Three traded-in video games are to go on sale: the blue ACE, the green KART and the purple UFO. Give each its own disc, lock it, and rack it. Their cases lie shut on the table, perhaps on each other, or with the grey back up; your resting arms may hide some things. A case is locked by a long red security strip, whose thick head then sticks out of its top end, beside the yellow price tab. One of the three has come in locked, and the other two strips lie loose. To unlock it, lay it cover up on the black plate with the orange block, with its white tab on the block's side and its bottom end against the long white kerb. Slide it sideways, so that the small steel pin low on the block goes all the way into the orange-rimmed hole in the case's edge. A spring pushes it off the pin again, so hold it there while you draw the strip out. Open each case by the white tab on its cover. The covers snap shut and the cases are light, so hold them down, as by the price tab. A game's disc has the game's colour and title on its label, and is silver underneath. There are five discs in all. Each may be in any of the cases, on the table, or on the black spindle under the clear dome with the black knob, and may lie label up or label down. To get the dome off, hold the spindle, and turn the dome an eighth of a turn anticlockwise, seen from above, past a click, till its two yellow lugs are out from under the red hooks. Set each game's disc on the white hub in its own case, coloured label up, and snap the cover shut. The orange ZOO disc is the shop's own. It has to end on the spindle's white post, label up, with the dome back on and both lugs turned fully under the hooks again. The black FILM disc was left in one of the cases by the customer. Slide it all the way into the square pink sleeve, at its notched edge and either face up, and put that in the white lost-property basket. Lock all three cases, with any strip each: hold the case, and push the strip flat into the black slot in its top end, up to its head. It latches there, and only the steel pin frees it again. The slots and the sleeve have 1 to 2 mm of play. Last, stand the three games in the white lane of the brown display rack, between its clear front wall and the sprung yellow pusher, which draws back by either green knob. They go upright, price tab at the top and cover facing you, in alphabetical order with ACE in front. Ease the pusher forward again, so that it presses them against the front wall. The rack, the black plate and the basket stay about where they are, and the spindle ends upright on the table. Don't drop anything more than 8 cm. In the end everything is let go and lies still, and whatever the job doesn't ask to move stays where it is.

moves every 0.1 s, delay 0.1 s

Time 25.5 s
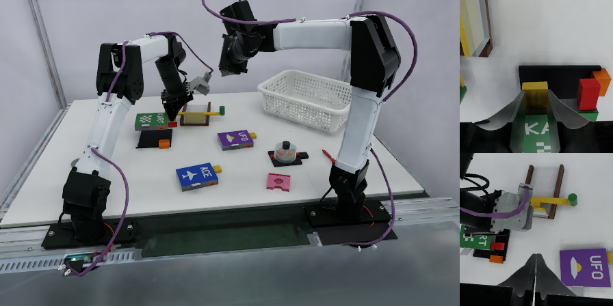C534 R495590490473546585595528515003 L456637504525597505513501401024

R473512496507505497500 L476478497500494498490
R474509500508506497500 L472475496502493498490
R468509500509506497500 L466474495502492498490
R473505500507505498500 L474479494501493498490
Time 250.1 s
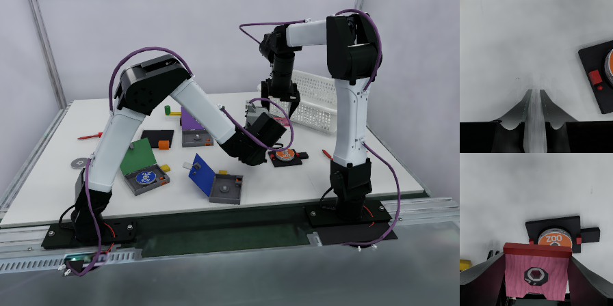C534 R541625482500598518600501496062 L519642464506538592600502492012

R537463557521498499490 L503498502
R540466558521498499490 L502499501
R541470558520498497490
R541473558519498497490
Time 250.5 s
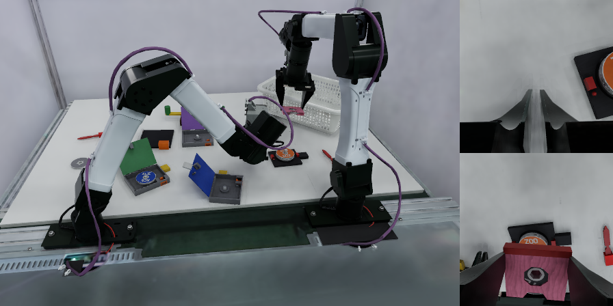C534 R552618489497598521600504496062 L520641464507536593600500493012

R542477560519499495490
R544482560517499495490 L501502499
R545485559517499494490 L501502499
R546485562517499493490 L501502499
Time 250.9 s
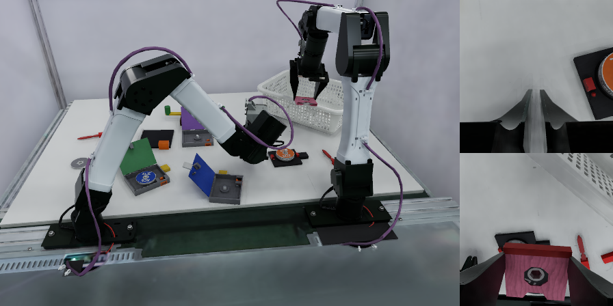C534 R562614496495597525600506496062 L520641465507536593600500493012

R546485563517499493490 L500503499
R545485564517499492490 L500503499
R544489565517500492490 L500503499
R543491566516501492490 L500503499
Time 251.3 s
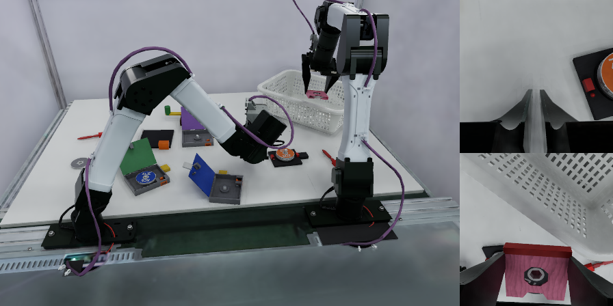C534 R573613506495596527600507496062 L520641465507536593600500493012

R534491557515501492490 L500503499
R529498559517502491490 L500502499
R525505560519502491490 L499502499
R522503559520502491490 L499502499
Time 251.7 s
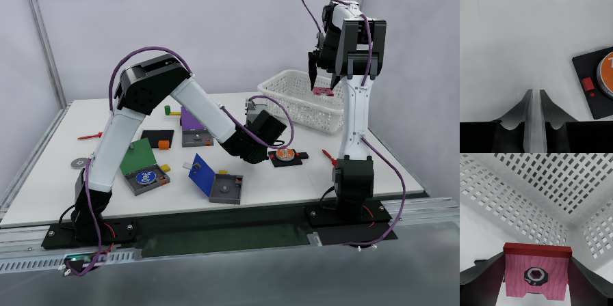C534 R579615514495596528600507495062 L520641465507536593600500492012

R522511559521502491490
R521516556521502491490
R521523554520502491490
R521530551519502491490
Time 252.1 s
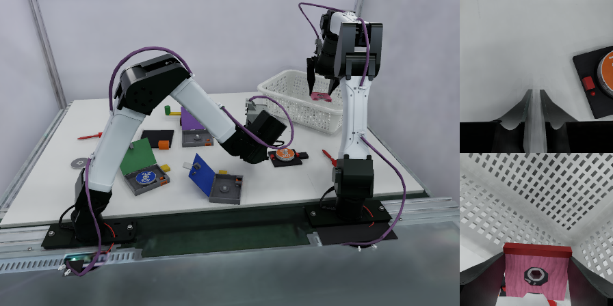C534 R579622519495595529600506495062 L520641464507537593600500492012

R521534552518502491490
R521537554519502491490
R524531555520503489490
R524529552518503489490
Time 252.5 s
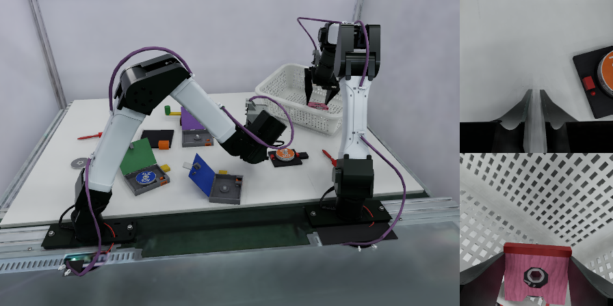C534 R578633520492595529599509496063 L520641464507537593600500492012

R523521546517503489490
R523522544515503489490
R522518540515503490490
R522509541516503490490
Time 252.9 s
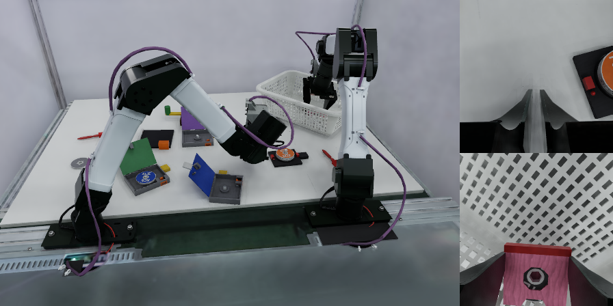C534 R579642523493595530600509496062 L520641464507537593600500492012

R522505540516503489490
R522504540516503489490
R522506539515503490490
R522507538515503490490
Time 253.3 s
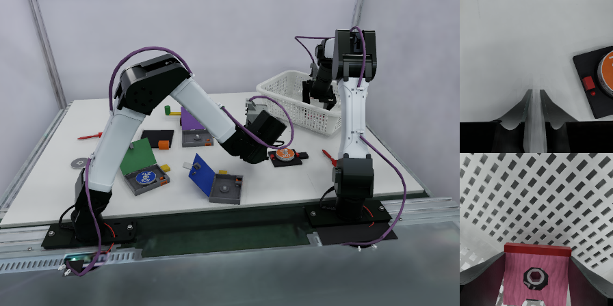C534 R579645524493595530600509496062 L520641464507537593600500492012

R522507537515503490490
R522506537515503490490
R522503537515503490490
R522501537515503490490
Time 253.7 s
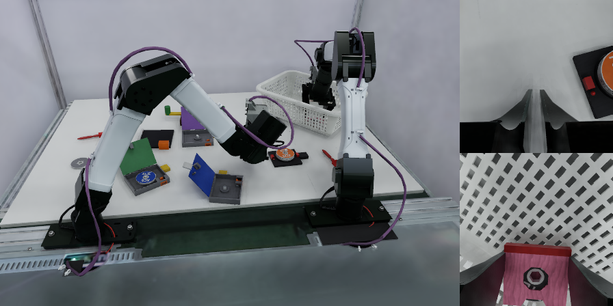C534 R579647524493595530600509496062 L520641464507537593600500492012

R522499536515503490490
R522498536515502490490
R522497536515503490490
R521497535515502490490
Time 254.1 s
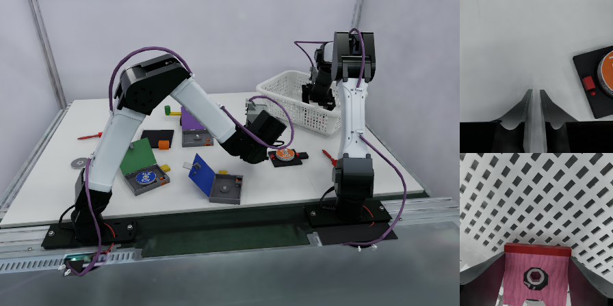C534 R579648525494595530600508496062 L520641464507537593600500492012

R518497533514502491490
R515497530513502493490
R510496526511502495490
R506496521509501497490
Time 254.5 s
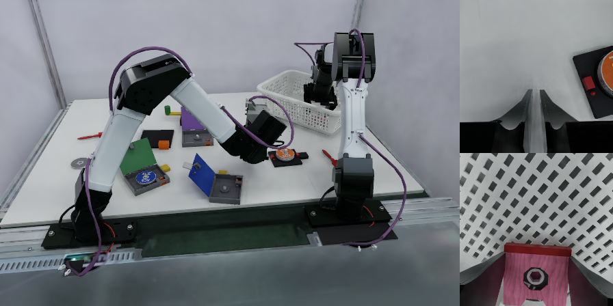C534 R583648528500594535600502495062 L520641464507537593600500492012

R503495516507501499490
R500495512506500500490
R499495509504500501490
R497495505
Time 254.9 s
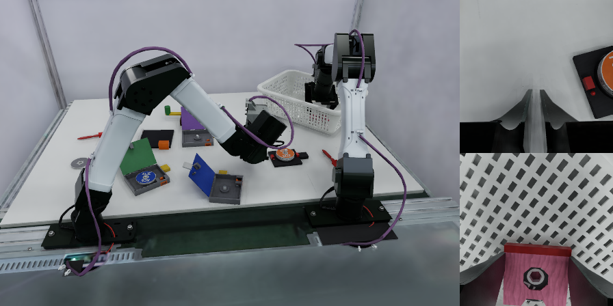C534 R585649532503591540600500494062 L520641464507537593600500492012

R496496501
R496496500
R497496500
R497496500
R497496500
R498496500
R498496500
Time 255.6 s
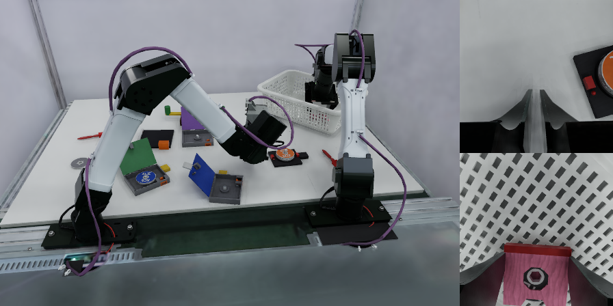C534 R585648533503591542600499494062 L520641464507537593600500492012

R498497499
R498498498
R498499497
R498499498
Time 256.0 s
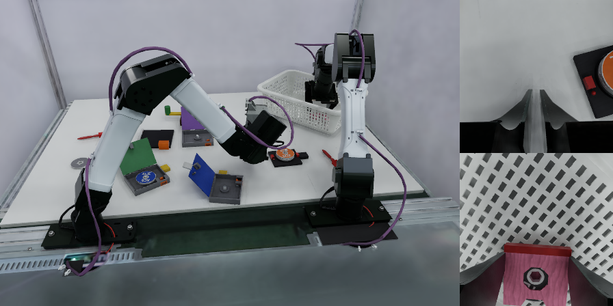C534 R585648534503591542600500494062 L520641464507537593600500492012

R498499499
R499499499
R499498500
hold
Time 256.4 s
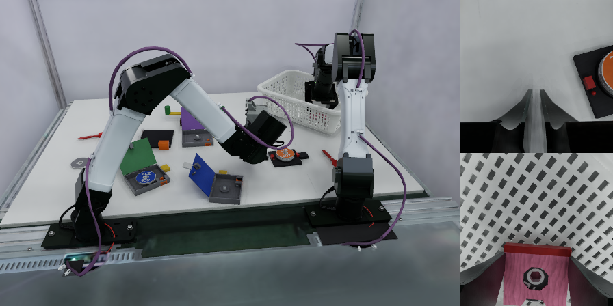C534 R585648533502591541600500494062 L520641464507537593600500492012

hold
R499498501
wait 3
R500499500501500500514
R500499500501500500514
R500499500500500500513
hold
